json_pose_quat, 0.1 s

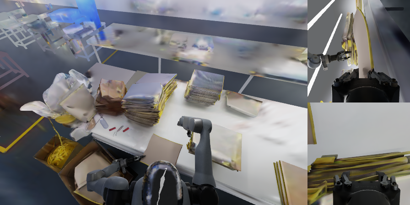R 543 -349 125, 3 -44 -90, 90 -38 21, 69. L 336 148 30, 32 -95 0, 1 0 -100, 20. Camera -43 14 1371, 63 3 -77, 2 -100 -3
{"right": {"position": [0.543, -0.349, 0.125], "rotation": [0.198, 0.823, 0.522, -0.109], "gripper": 0.069}, "left": {"position": [0.336, 0.148, 0.030], "rotation": [0.118, -0.114, 0.697, -0.698], "gripper": 0.020}}

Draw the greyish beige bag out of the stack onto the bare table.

{"left": {"position": [0.329, 0.155, 0.013], "rotation": [0.116, -0.114, 0.699, -0.696], "gripper": 0.000}}
